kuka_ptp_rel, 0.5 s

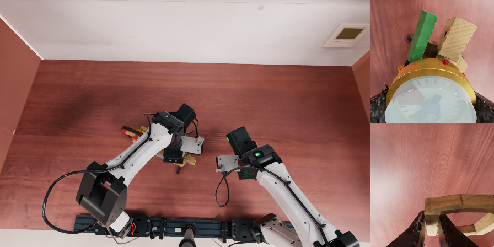R joints 25 74 55 -64 14 -70, 224 -188 138, 19 -17 -97, 98 11 18, 14. L joints -33 102 78 -67 4 60, 267 61 119, -3 -7 -100, -100 6 3, 79. Camera 47 17 934, 38 2 -93, 4 -100 -1

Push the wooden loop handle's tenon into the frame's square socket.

R: PTP_REL {A1 9.70, A2 -2.63, A3 -4.08, A4 -0.45, A5 3.72, A6 -10.51}
R: GRIP(0.0)
L: GRIP(37.3)
